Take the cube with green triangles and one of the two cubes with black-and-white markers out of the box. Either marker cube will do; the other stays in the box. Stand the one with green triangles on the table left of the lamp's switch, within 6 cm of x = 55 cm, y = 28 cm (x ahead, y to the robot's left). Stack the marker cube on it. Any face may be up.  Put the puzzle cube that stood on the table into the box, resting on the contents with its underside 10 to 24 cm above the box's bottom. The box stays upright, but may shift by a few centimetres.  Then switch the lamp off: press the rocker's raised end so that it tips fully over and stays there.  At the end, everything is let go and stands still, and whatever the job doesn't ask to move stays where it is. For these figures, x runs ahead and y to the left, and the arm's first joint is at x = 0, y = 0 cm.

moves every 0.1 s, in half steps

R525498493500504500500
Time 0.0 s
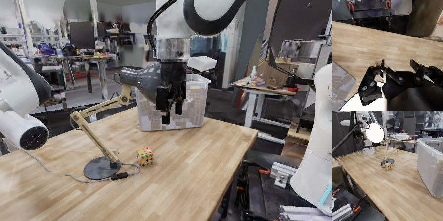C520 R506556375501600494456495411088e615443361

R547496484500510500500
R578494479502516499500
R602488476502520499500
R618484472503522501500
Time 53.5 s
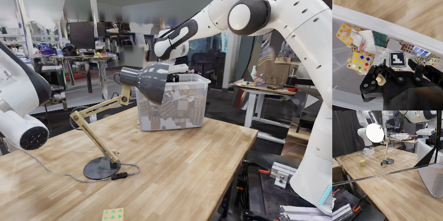C520 R506575517504599512412509454078e574481416

R493526520
R491528521
R493530520
R493532520
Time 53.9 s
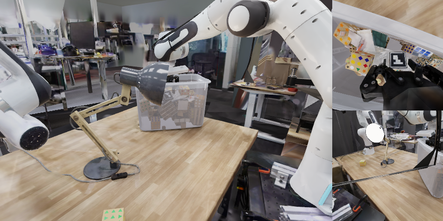C520 R506577517504599512412509454078e574482416

R493530520
R492524518
R492518518
R492512518
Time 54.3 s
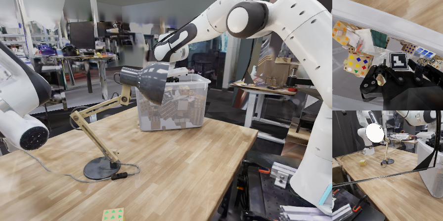C520 R506579517504599512412509454078e574483417

R491510516
R491510516
R491510516
R491510516
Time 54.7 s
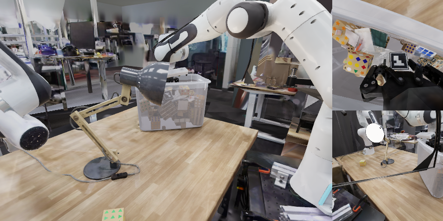C520 R505579518503599512412509454078e573483417

R492508514
R494506511
R494502507
R495498504
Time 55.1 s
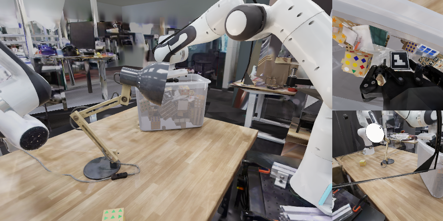C520 R505581520503599513411508454078e573485418

R498498501
hold
hold
hold
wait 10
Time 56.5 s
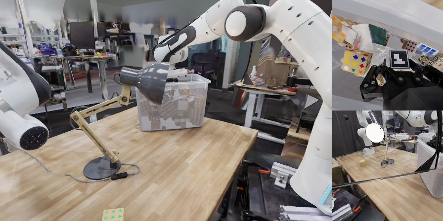C520 R504580520502599513411508454078e573485418

R501500497498500501460
R501498497498500501460
R502498499500500500460
R502498499500500500460
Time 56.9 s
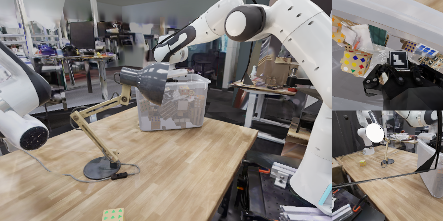C520 R504581520502599512411508454057e573485418

R503498501500500500460
R503498501500500500460
R503498501500500500460
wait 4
R502472499
R501446497
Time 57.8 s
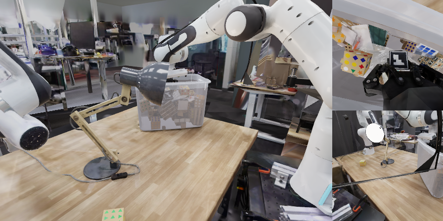C520 R504580520502599512411508454057e573485418

R500400496
R500362496
R498336494
R495328493
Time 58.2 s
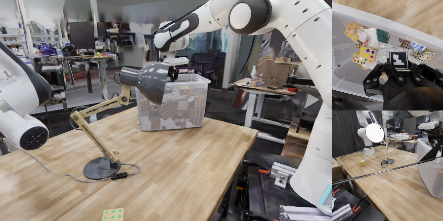C520 R505562519502599512411508454057e575480416

R494330489
R492336490
R498358471503492497490
R504376454504486494490
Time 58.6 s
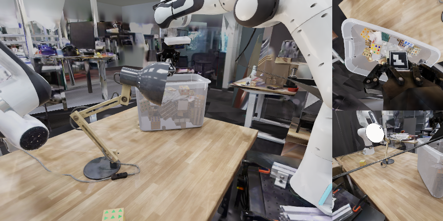C520 R506538516502599512412507453057e578474412

R510414432507478491490
R517442416510474486490
R527464402509470484490
R531478396509468484490
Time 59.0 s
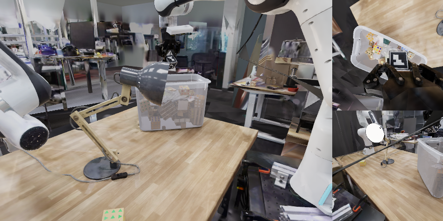C520 R508528506506599514419513442057e581465404

R533482395512468487490
R535484397513468489490
R527488419512476491490
R526486417512474491490
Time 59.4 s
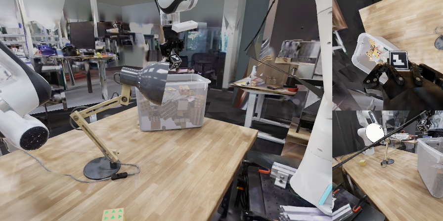C520 R512526493511598517429520432057e588456394

R526484417512472493490
R526482411514470491490
R518482429513476495490
R518480425515474494490
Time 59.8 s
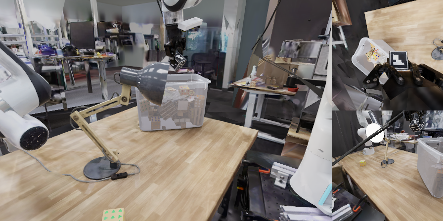C520 R517524481514597520439525425057e595450385

R518478423514472492490
R521478415516468492490
R513480433513474495490
R513480429515474494490
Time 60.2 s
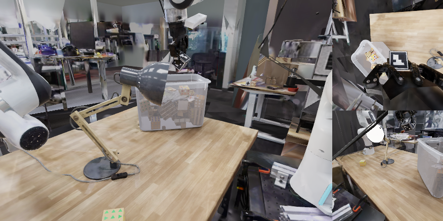C520 R520523469517595525451530418057e602446377

R515480428515472494490
R516480419516468492490
R509480439513474495490
R509480434513472495490
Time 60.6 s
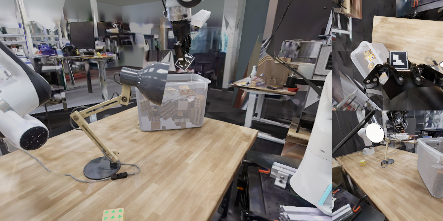C520 R524522458519594529463534414057e609444370

R510480432515470494490
R513482422516468492490
R511484412515466490490
R514484407515464490490
